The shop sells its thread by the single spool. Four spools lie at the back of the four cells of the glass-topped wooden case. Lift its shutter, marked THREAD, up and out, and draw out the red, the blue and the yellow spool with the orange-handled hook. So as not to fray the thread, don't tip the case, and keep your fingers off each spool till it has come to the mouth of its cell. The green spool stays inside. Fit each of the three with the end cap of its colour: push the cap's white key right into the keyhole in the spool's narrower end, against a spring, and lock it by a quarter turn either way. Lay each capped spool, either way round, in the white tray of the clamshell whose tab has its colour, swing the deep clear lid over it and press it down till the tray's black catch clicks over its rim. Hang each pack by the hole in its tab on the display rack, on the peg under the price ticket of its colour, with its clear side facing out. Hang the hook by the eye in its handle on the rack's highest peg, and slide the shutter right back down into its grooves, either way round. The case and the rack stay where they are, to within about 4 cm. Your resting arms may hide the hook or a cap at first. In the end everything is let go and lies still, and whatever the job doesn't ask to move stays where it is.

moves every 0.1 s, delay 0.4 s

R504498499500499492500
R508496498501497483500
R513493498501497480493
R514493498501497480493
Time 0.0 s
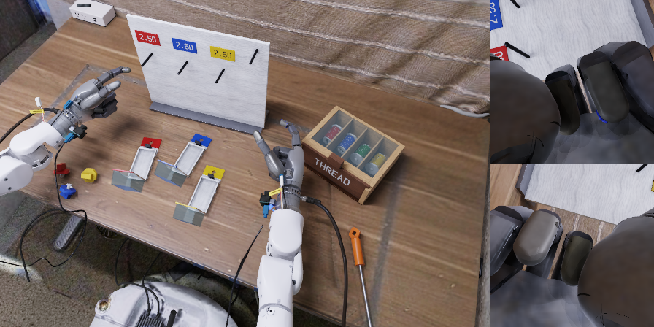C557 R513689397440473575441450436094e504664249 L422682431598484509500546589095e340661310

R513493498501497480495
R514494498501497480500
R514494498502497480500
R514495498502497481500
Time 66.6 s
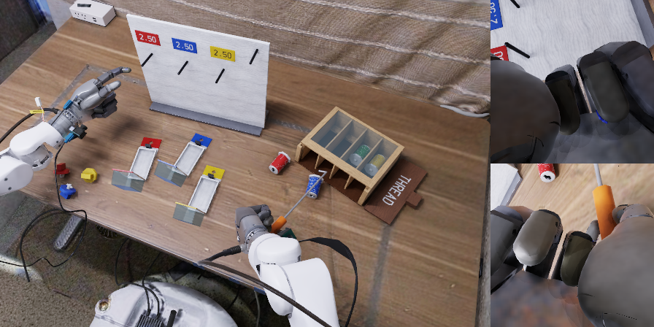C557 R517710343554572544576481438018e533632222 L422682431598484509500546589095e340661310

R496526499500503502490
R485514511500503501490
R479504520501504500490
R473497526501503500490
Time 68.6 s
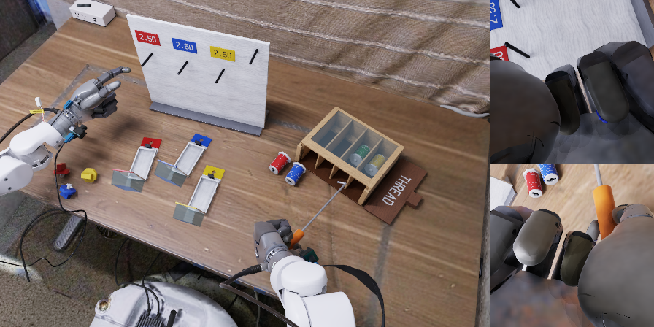C557 R528710333556571542574479436018e532626212 L422682431598484509500546589095e340661310

R506501493
R506501494498499498490
R507500494
R506500494e496504496
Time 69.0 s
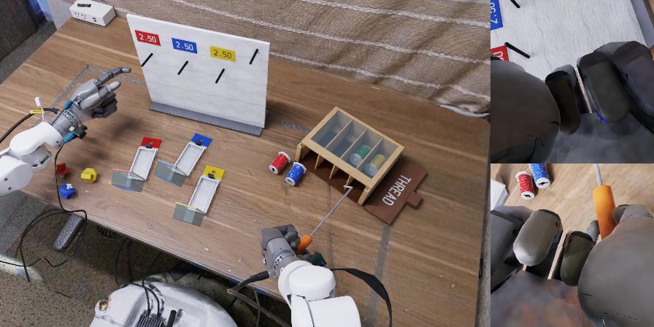C557 R532710329558570541574476437018e531625210 L422682431598484509500546589095e340661310

R504501496e496506497
hold
hold
hold
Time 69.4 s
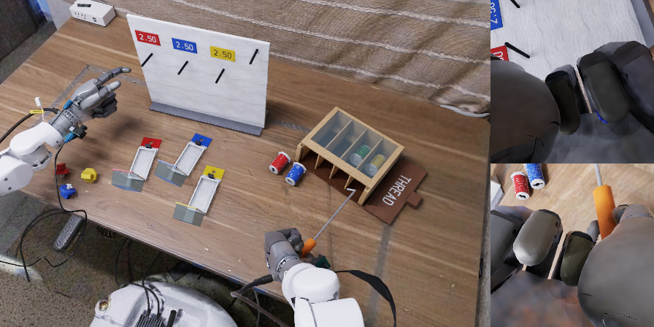C557 R534710327559570541574473438018e531625209 L422682431598484509500546589095e340661310

hold
R507500508499499499490
R514500516
R519498520
R518496521
R516497519e504508518
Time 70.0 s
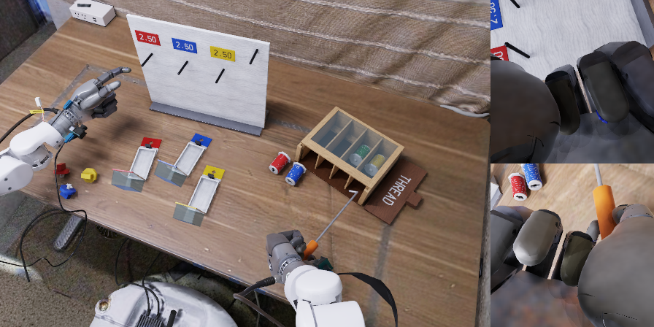C557 R535711327559570540574473439018e530626209 L422682431598484509500546589095e340661310

R516497519e502511517
R515497519
R515497518
R515497517
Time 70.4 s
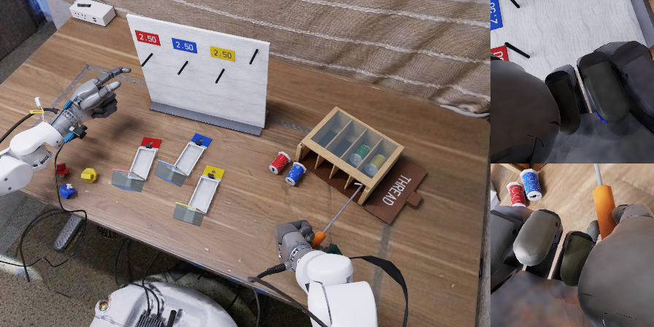C557 R540711333559570540574472439018e533625216 L422682431598484509500546589095e340661310

R514497517
R515497517e501510517
R516498517e500510518
R513498518
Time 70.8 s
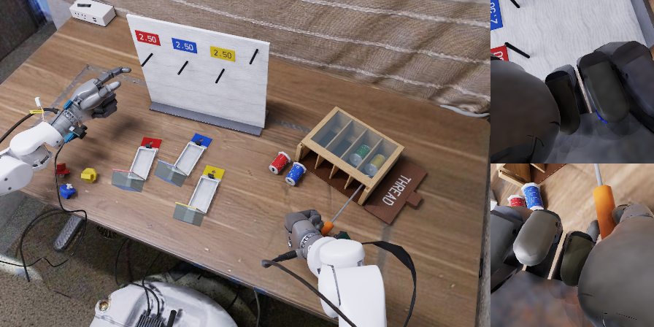C557 R545711340559570540574472439018e534628221 L422682431598484509500546589095e340661310

R514497518
R515497519
R516498519
R516498520
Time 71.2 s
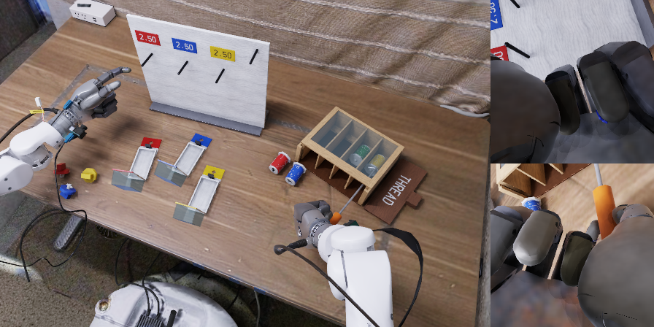C557 R551711345559570540574472440018e534631227 L422682431598484509500546589095e340661310

R516497520
R516496521
R516497521
R510498513497500500490
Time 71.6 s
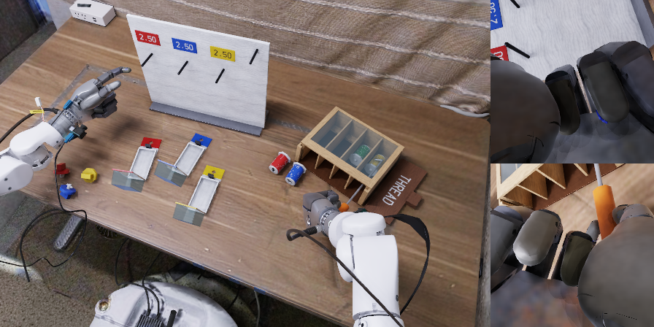C557 R556711352559570540574471440018e535633234 L422682431598484509500546589095e340661310

R504498506493500500490
R502497504492500499490
R502496505493500498490
R502497504493499499490
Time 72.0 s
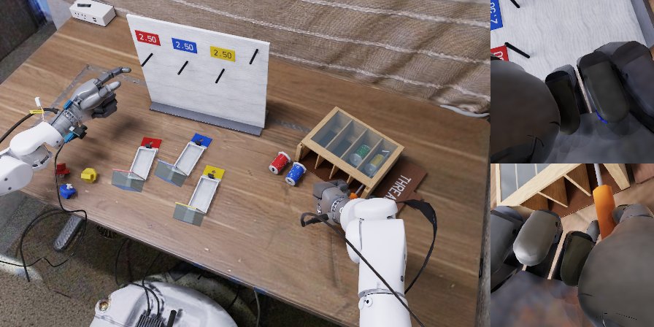C557 R562711358559570539574471440018e535634242 L422682431598484509500546589095e340661310

R501498504492499499490
R497497499496500499490
R490496495
R488500485
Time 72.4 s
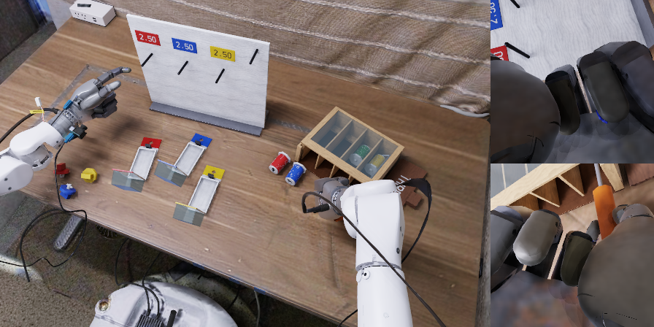C557 R563711358560574531574463444018e536633250 L422682431598484509500546589095e340661310

R487503479
R484503475
R481503473
R482504472
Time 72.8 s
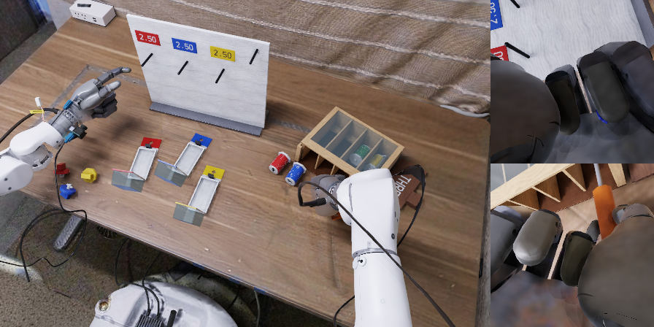C557 R561710358561574528574460446018e536632252 L422682431598484509500546589095e340661310

R483504473e501494476
R484504474e501493478
R485503475
R485503476
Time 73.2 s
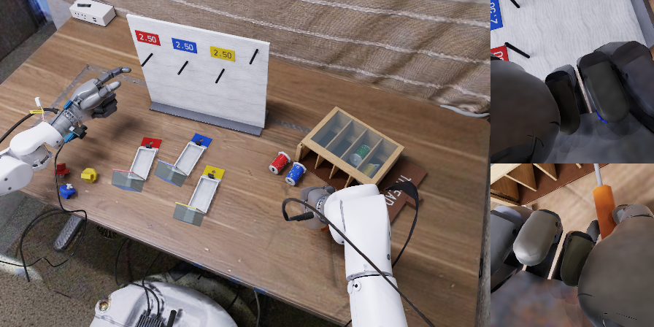C557 R553710350561574528574460446018e536632243 L422682431598484509500546589095e340661310

R485503477
R485503477
R484503478
R485504478
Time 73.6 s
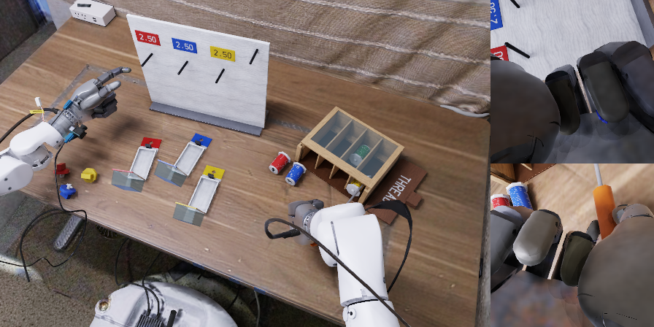C557 R547710341561574528574460446018e536630234 L422682431598484509500546589095e340661310

R486504479
R490504485
R491504488
R492503489
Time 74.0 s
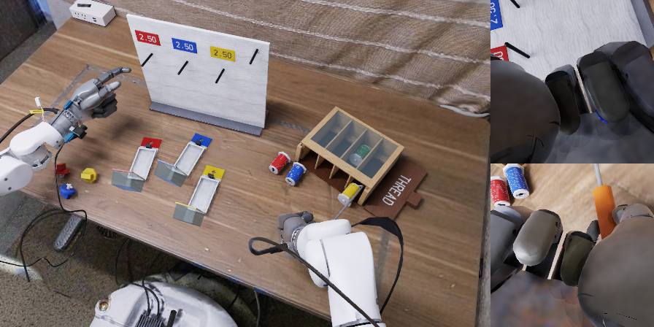C557 R541710334561574528574460446018e535629227 L422682431598484509500546589095e340661310

R492503489
R493503490
R494502492
R499501498
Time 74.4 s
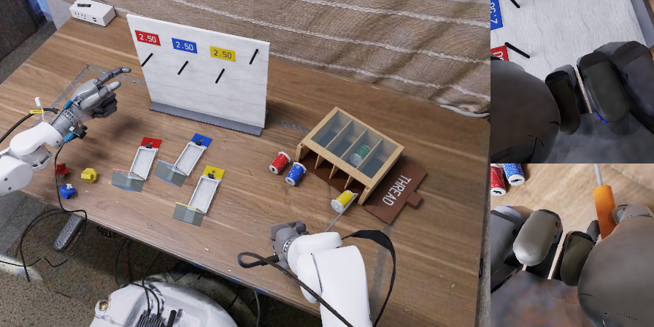C557 R537711329561574528574459446018e534629223 L422682431598484509500546589095e340661310

R503499502502500501490
R504499502
R503500499503501501490
R501500498505501502490
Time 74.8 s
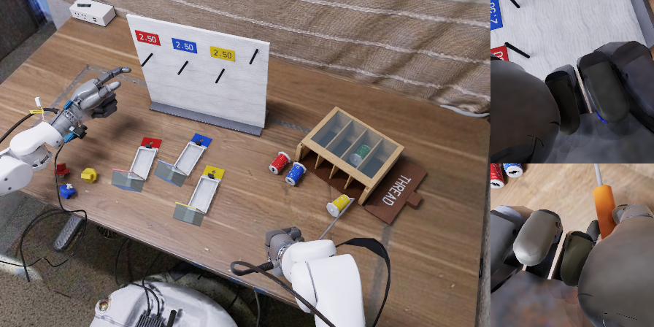C557 R535711326561574528574459446018e533630220 L422682431598484509500546589095e340661310

R501500497506501503490
R500502494506501504490
R500503493508501504490
R500503493509502505490
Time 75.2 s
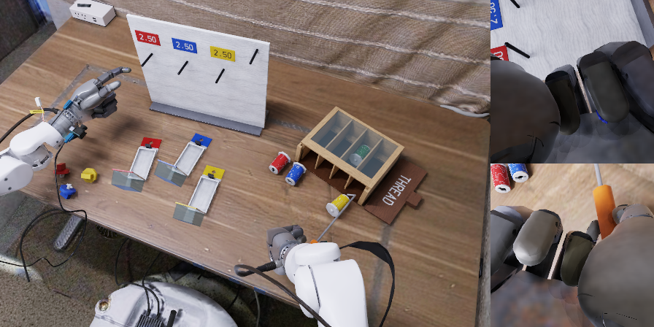C557 R535710328560574531574463444018e532629218 L422682431598484509500546589095e340661310

R499505492504502504490
R500505493
R501502498
hold
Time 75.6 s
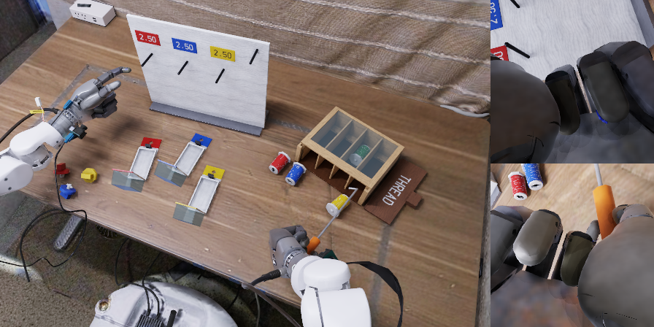C557 R536709328556572540576474440018e529630210 L422682431598484509500546589095e340661310

hold
hold
hold
R488501508503500502490
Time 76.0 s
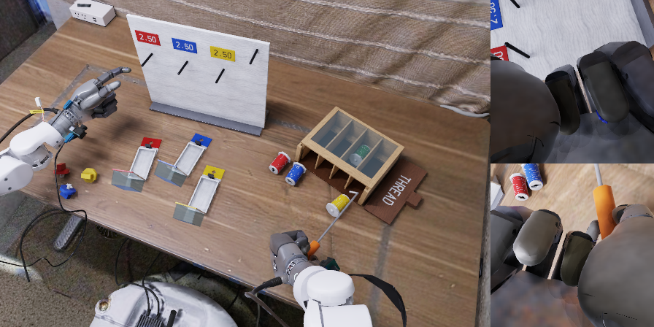C557 R536710326555573541576477439018e527631207 L422682431598484509500546589095e340661310

R476502517506500504490
R468502522507499505490
R479500516505499503490
R480499518504500503490
R477500523504500503490
R470499527504499504490
R480498520503500503490e502507512
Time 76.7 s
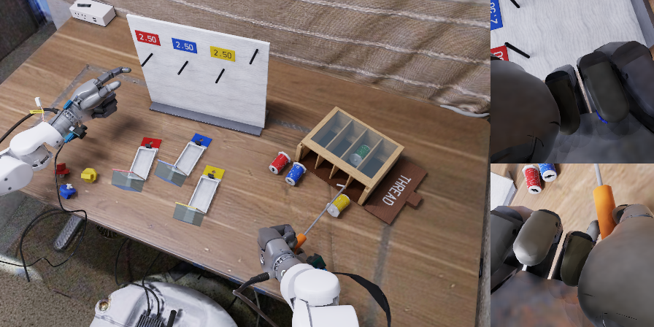C557 R527711332551573546577485438018e525635208 L422682431598484509500546589095e340661310

R481498520503500502490e502506513
R478499523503499502490
R472499527504499504490
R481497520503500503490
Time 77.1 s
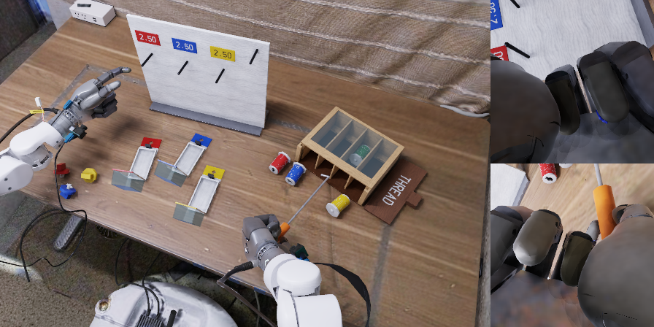C557 R518712339548573549577491437018e524640212 L422682431598484509500546589095e340661310

R482499520503500502490
R478501524503499502490
R472501526503499504490
R482508519503500503490
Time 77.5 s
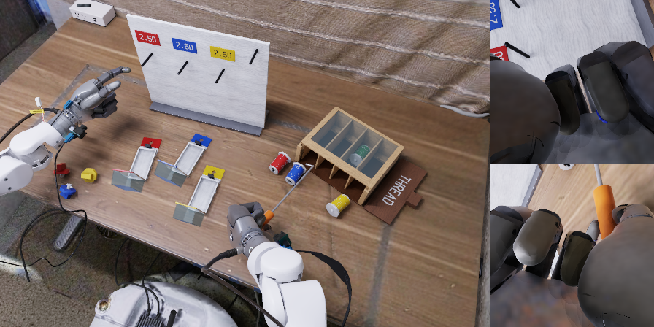C557 R509712347545573552578496438018e523644218 L422682431598484509500546589095e340661310

R492517511
R499522501e499503503
R501520497e501500501
R508512493
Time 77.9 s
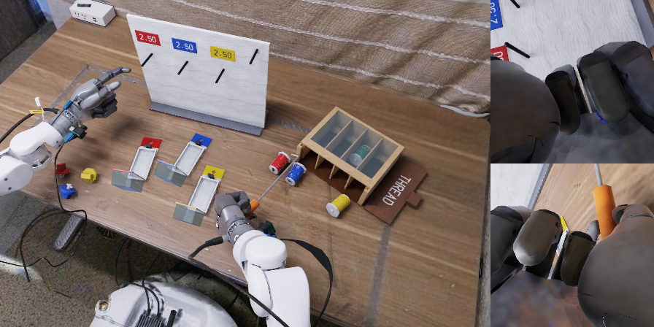C557 R501713355542572555579501438018e521649223 L422682431598484509500546589095e340661310

R513505489499501500490
R515502487
R516501486
R509493491
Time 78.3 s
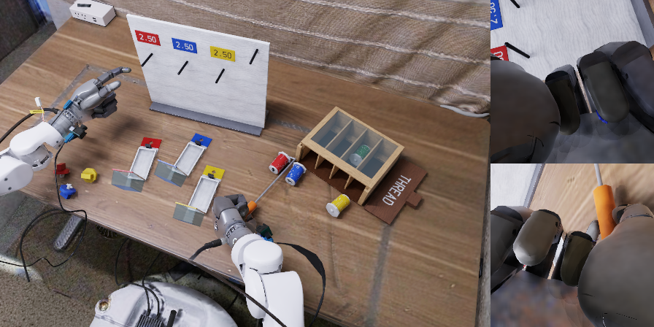C557 R500720356541572556578503438018e520651224 L422682431598484509500546589095e340661310

R502484496
R498476501
R498475502
R500485502
